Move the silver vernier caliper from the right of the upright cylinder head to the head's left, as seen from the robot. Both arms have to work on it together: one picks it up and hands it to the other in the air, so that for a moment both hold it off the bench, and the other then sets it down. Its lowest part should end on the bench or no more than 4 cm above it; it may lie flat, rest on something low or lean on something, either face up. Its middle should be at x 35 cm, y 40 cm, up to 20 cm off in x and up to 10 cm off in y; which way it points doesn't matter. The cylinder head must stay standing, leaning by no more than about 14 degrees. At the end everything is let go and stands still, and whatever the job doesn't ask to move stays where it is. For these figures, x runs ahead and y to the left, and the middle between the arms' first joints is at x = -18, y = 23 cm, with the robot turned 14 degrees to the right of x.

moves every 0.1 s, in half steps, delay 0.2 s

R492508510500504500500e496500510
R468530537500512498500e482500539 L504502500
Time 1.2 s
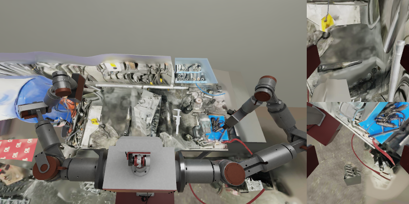C559 R614716346496600501579503562084e677683316 L392721395499595530504470595085e343710364

R437556567502520494500e465500572 L504502500
R410580584504526494500e448504598
R390600587506526496500e433512609
R378612581508524496500e421518611
R375612564510522498500e415522604
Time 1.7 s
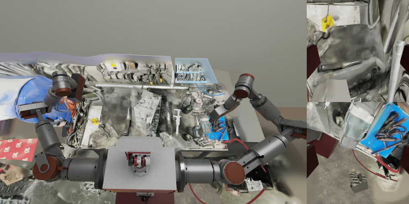C559 R598729362498600506588499547084e669684331 L392720395498595530504470595085e343710364

R384600545510516500500e420526586
R409580526506510502500e433524563
R445552512502504502500e460518536
R482522501e485508513
R500508498
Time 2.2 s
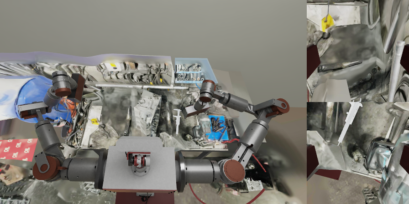C559 R568753376498599515595497532084e650688353 L392721395498595530504470595085e343710364

R502506498
R504506498
R504504498
R504504496
R502504498
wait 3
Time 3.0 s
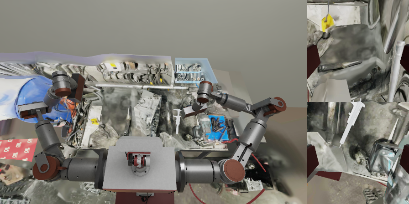C559 R567755377498599515595497532084e648689355 L392721395498595530504470595085e343710364

hold
R494514504500506500500e496504504
R479548513498516502500e483516513
R463592520494526504500e469530525
R455630522494536504500e456542532
R457654520496538504500e450548534
R463660512498534502500e449550532
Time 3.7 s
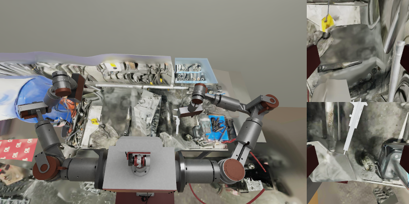C559 R562769380499599513599499515084e643694358 L392721395498595530504470595085e343710364

R474646505498530498500e449548528
R484616499500522498500e457540520
R492570498502512500500e475524511
R496526498e490508504
R498504500
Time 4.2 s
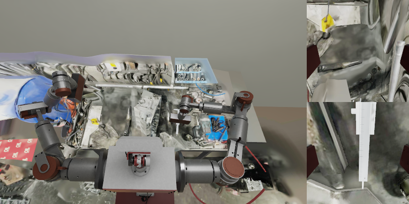C559 R554805383501599511599500487084e632705365 L392721395498595530504470595085e343710364

hold
hold
hold
R502506500500500500460
R506510500500500500460
R508516500500500500471
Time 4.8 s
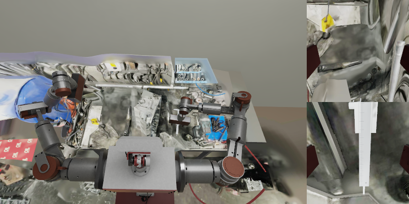C559 R554808382501599511599500485075e631706366 L392721395498595530504470595085e343710364

R506520502500500500487
R506522500500500500495
R506524500
R504522500
R500520500
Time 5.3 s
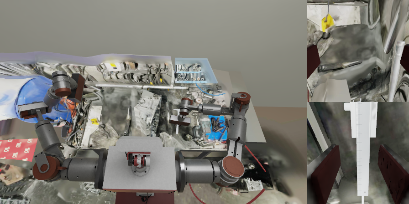C559 R555812383501599512599501485038e631708365 L392721395498595530504470595085e343710364

R500516500
R500510498
R500504498498498500463
R500502500498500500463
R500500502500500500483
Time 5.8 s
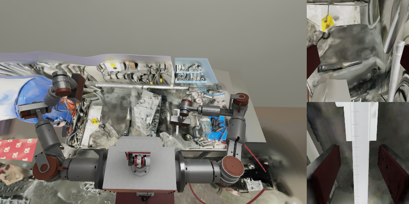C559 R556816384501599512599500486017e631711365 L392721395498595530504470595085e343710364

R500500500500500500485
R500500500500500500485
R500500500500500500485
R498496510
R495492520
R493492522
R493494520
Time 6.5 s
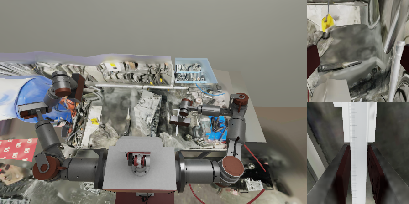C559 R556816384501599511599500485016e631711365 L392721395498595530504470595085e343710364

R495494518
R498496510
R496488506
R496478506
R496476508
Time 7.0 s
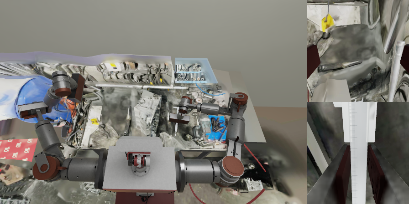C559 R555815388501599511599500485016e630710366 L392721395498595530504470595085e343710364

R494476504
R494474500
R494472498
R496480500
R500492500
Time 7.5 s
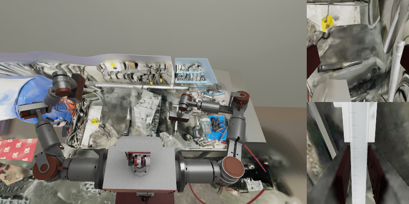C559 R554808390501599511599500485016e629707366 L392721395498595530504470595085e343710364

hold
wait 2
R498464500500498502490e508484496
R496372492500492508490e535444486
R501270474501482512490e562402467
R520216447507472512490e576378447
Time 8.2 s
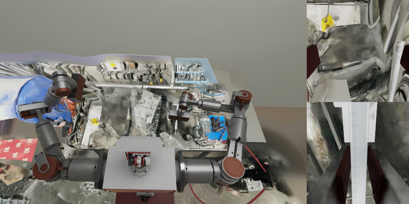C559 R553799389499599510599502487016e631702365 L392721395498595530504470595085e343710364

R544224420514464507490e579382432
R558282413516466501490e565404431
R545372438512478499490e542442450
R519452477506492498490e515478481
R504492498
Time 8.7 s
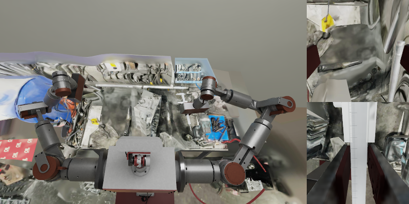C559 R561735371490598517599507515016e648676352 L392721395498595530504470595085e343710364

hold
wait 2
R496496506502498498490e494498504
R485482523506492496490e477492515
R470460547510484492490e457486530
R455442562515478489490e432478541
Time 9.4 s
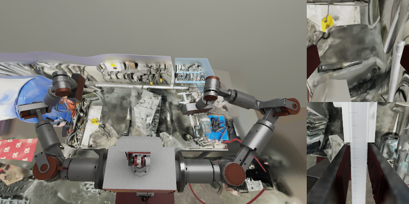C559 R562731371491598520598505521016e645672353 L392721395498595530504470595085e343710364

R437426569519472485490e410472548
R423414567519470483490e390468549
R411406556517468481490e372466546
R402404542513466477490e356466538
R395408523507466476490e347466527
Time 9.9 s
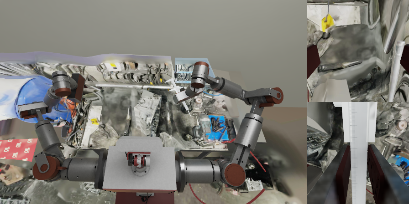C559 R547713387498595533590487543016e625667362 L392721395498595530504470595085e343710364

R394418501503466476490e343470513
R397430479497466474490e342474501
R404444462491468472490e344478487
R412458448489470473490e355484475
R423470440487472475490e371490470
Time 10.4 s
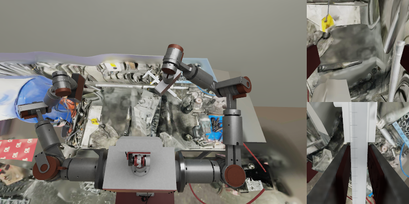C559 R520690389509593536565467568016e585659366 L392721395498595530504470595085e343710364

R437482439485476477490e389494467
R453490444487482479490e411498468
R466494456489486485490e433500473
R479498473492492492490e463500484
R492500490e486500493
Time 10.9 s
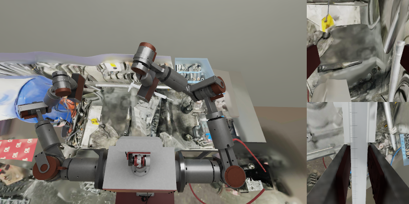C559 R504684375522593528540465585016e556657359 L392721395498595530504470595085e343710364

hold
hold
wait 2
L516494503500504498500e506490504
L558474509502512496500e519464515
L610450511502524492500e539426528
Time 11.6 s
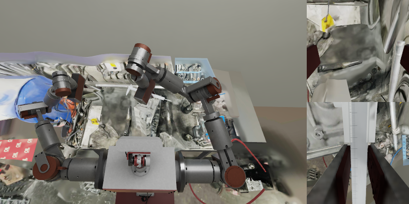C559 R502684372523593527537466587016e551657357 L393720395499595530505470595085e344708364

L652430507502532490500e555394531
L674416494502532490500e567364525
L685410476502532492500e576346511
L680412466502528494500e578338494
L666418459502520494500e577340475
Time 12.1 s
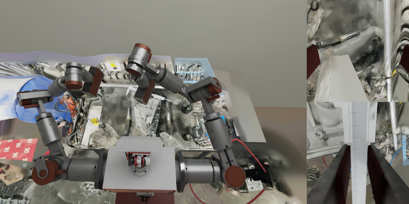C559 R502684372523593527537466587016e551657357 L434702395516594529528468590085e358681369

L644428460502512492500e570356461
L618440467502508494500e560380455
L585454476504504496500e548408458
L549472486e527448473
L516490497e508482490
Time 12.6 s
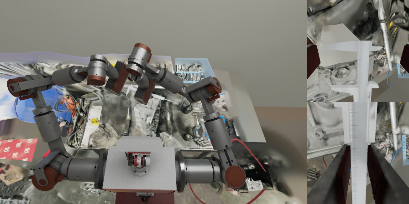C559 R502684372523593527537466587016e551657357 L470685386525593528536464586085e374648363

hold
hold
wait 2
R496488498
R492476498
R490474498
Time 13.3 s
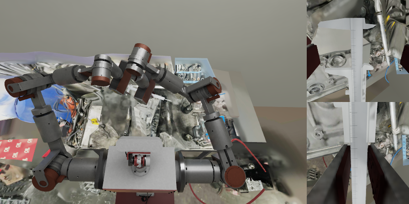C559 R502683372523593527537466587016e551656357 L472683386525592529536464586085e377643360

R490476496e507454474
R492476496e509448470
R492472496
R494484498
hold
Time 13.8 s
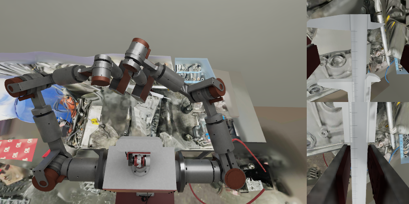C559 R500677372524593527537466587016e551647351 L472683386525592529536464586085e377643360

Re508488494
Re508488494
hold
hold
hold
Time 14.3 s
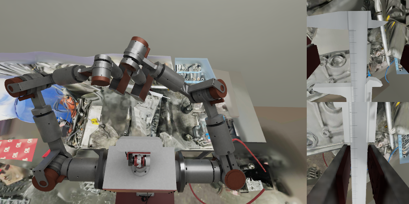C559 R499676371524593527536466587016e551644349 L472683386525592529536464586085e377643360

hold
hold
L500500500500500498460
L500500500500500498460
L500500500500500500460
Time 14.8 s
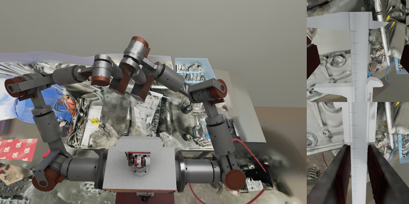C559 R499676371524593527536466587016e551644349 L472683386525592529536463586075e377643360

L500500500500500500460
L500500500500500500466
L500500500500500500483
L500500498500500500485
L500500500500500500485
